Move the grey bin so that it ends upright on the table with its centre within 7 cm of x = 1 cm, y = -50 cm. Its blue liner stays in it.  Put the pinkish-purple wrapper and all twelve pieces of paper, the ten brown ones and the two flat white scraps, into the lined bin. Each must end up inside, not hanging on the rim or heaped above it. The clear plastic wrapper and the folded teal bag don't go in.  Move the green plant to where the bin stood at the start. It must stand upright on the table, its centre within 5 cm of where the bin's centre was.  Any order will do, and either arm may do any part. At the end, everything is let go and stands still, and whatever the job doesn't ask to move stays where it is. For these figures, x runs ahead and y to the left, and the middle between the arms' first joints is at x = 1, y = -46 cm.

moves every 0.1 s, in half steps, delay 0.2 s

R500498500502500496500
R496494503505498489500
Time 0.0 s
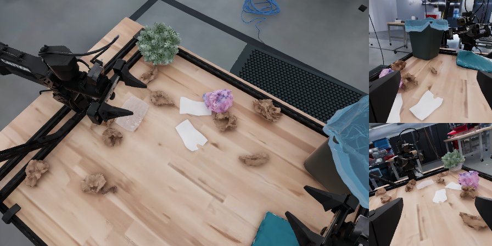C566 R557635268430506571570526566080 L469634327595503468468496405080

R493488505511496479500
R487484507515492467500
R486480511520492461500
R483480516523488455500
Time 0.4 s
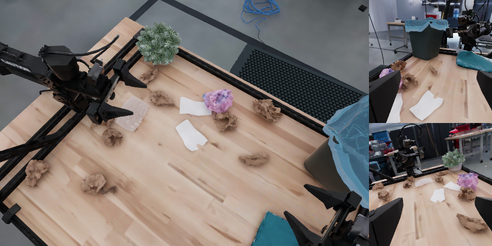C566 R556633269429511570571513570080 L469634327595503468469496405080

R477484522524486454500
R474486525524484452500
R471490526524482454500
R473490527522482457500
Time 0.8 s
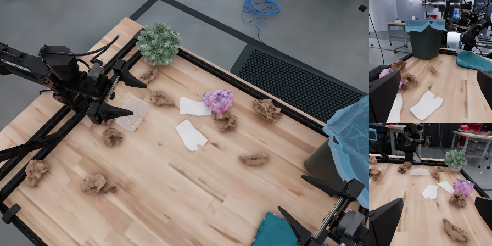C566 R551629272428523566562479575080 L469634327595503468469496405080

R476494526518484464500
R480500521514488473500
R486502513508492484500
R495498504505496494500
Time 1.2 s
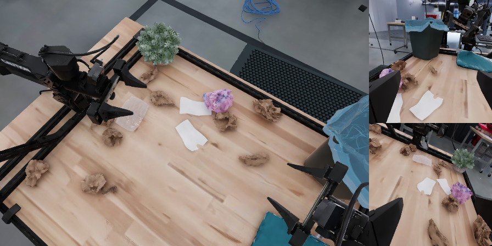C566 R546630278429535561545456578080 L469634327595503468469496405080

hold
hold
hold
hold
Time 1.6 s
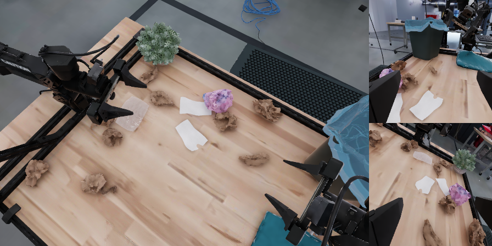C566 R546630278429535561543453577080 L469634327595503468469496405080

hold
R499500502498502499500
R499498511496502498500
R501492521494504495500
R503490533492508489500
R502490541489510486500
R503492551487512482500
R506492559485514481500
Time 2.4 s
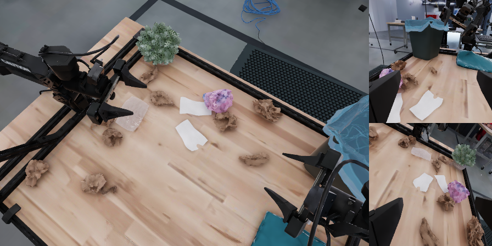C566 R546628284434543561543455578080 L469634327595503468469496405080

R507496566482514478500
R506498572481514475500
R510506577480514474500
R512512578478514473500
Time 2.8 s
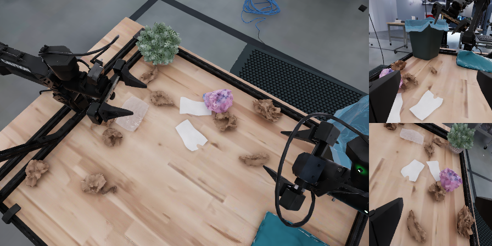C566 R546627295445557561544457579080 L469634327595503468469496405080

R516518580479514471500
R518522579480514469500
R522530576477514470500
R525538571475512469500
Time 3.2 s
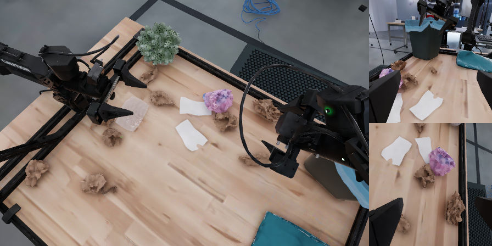C566 R549631313466576555543461581080 L469634327595503468469496405080

R527544565477510470500
R527544561479508471500
R529546553478508473500
R529548544479506476500
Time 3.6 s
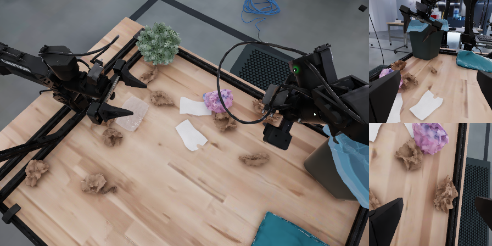C566 R553638325484588544542465584080 L469634327595503468469496405080

R528548537480504478500
R528544530483504480500
R526538524486504484500
R520530517488502487500
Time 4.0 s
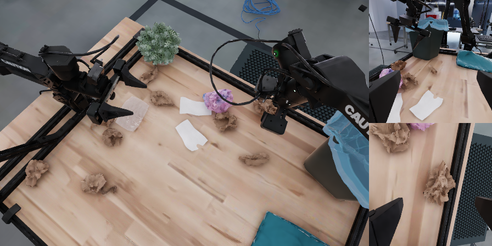C566 R559648334500595531540471587080 L469634327595503468469496405080

R517522511492502489500
R511514505495500493500
R503506504
hold
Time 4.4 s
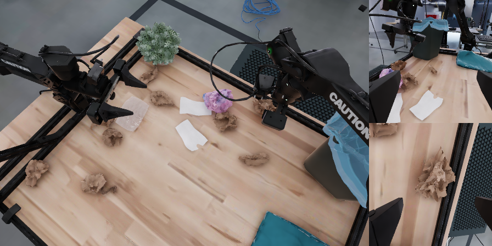C566 R563654337509597524539474589080 L469634327595503468469496405080

hold
hold
hold
R500502500503516504500
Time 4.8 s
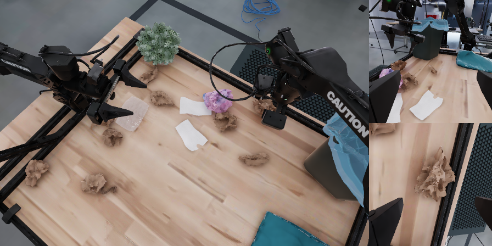C566 R563654337509597524538475589080 L469634327595503468469496405080

R501506498503532508500
R498506499504538511500
R500504500504538511500
R500506500504538511500
R500506500505538512500
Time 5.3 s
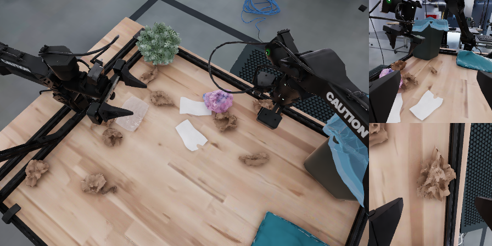C566 R563655337509597524556475579080 L469634327595503468469496405080

R497506501505536512500
R497506501504536511500
R500508500504538511500
R500508500504538511500
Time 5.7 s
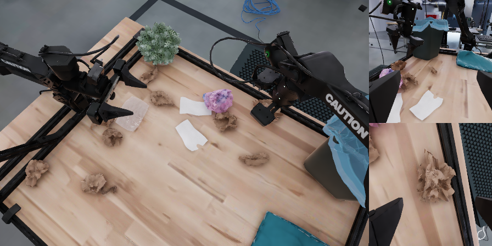C566 R563656337509596525576477561080 L469634327595503468469496405080

R497508501504538511500
R499506502504538509500
R500508500504536509500
R500508500505536512500
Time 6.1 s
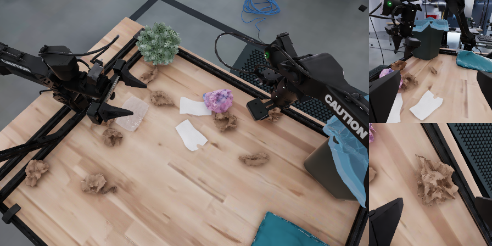C566 R563657337508596525591482538080 L469634327595503468469496405080

R499508502505538512500
R499508502504538511500
R500510500504538511500
R500512500504538511500
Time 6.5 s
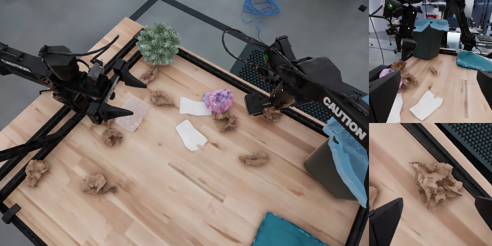C566 R562659337508596526598488513080 L469634327595503468469496405080

R499512502504538511500
R499510502504536511500
R502518505504532509500
R501524507503528508500
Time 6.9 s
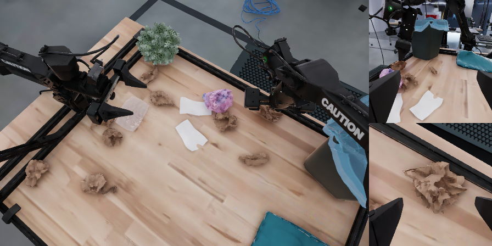C566 R562661337508596527599495486080 L469634327595503468469496405080

R502524505502522505500
R502522505501510503500
R502520505
R502520505
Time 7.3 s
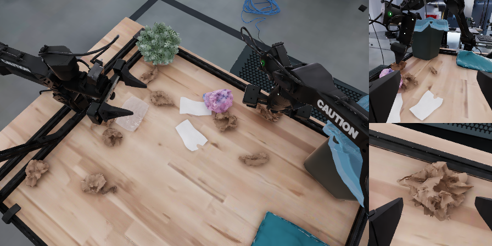C566 R563665338509596527595500469080 L469634327595503468469496405080

R500518504
R503516504
R503516504
R503514504
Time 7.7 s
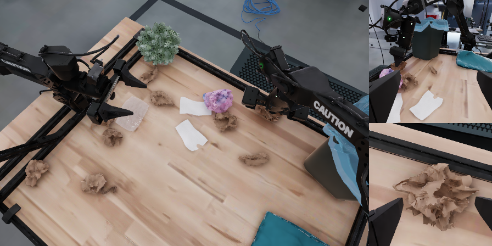C566 R563669339509596527595500469080 L469634327595503468469496405080

R500512504
R500510504
R501510503
R501508503
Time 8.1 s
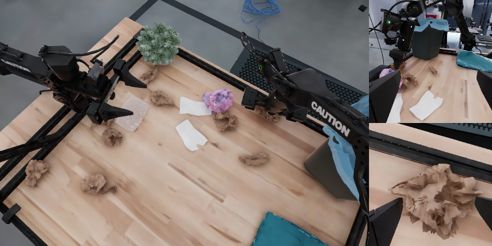C566 R563672340509596527595500469080 L469634327595503468469496405080

R501510503
R499510502
R501510503
R501510503
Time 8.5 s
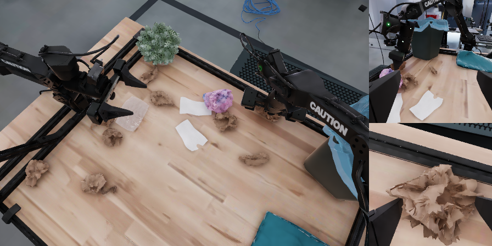C566 R563673340509596527595500469080 L469634327595503468469496405080

R502510501
R502512501
R501512503
R501508503
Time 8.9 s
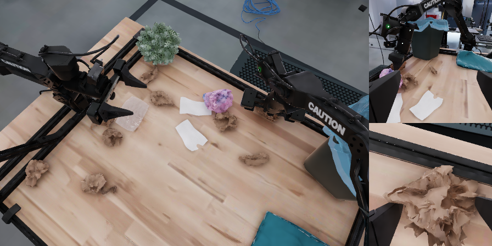C566 R564675341509596527595500469080 L469634327595503468469496405080

R500504500
hold
hold
hold
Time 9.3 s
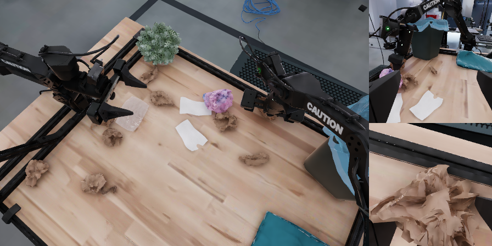C566 R564677341509596527595500469080 L469634327595503468469496405080

R500500500502500501494
R500500500500500500494
R503502499500500500487
R500500500500500500487
R500500500500500500487
